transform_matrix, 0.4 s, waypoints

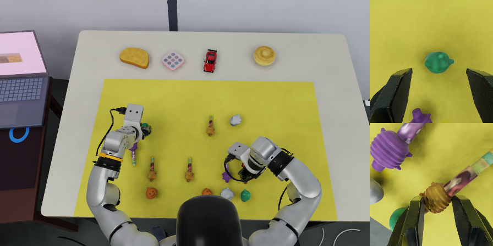R 241 -163 24, -15 10 -98, 66 -73 -18, 27. L 410 180 62, 58 -16 -80, -22 -97 3, 53. Camera -10 42 972, 43 -1 -90, -2 -100 0
right matrix: 0.734 0.662 -0.151 0.241 0.678 -0.728 0.104 -0.163 -0.041 -0.178 -0.983 0.024; gripper: 0.027
left matrix: 0.781 -0.219 0.585 0.410 -0.154 -0.975 -0.160 0.180 0.605 0.035 -0.795 0.062; gripper: 0.053

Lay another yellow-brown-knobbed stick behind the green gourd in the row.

right matrix: 0.734 0.665 -0.139 0.243 0.679 -0.726 0.109 -0.162 -0.028 -0.175 -0.984 0.023; gripper: 0.000
left matrix: 0.781 -0.219 0.585 0.410 -0.154 -0.975 -0.159 0.180 0.605 0.035 -0.795 0.062; gripper: 0.054
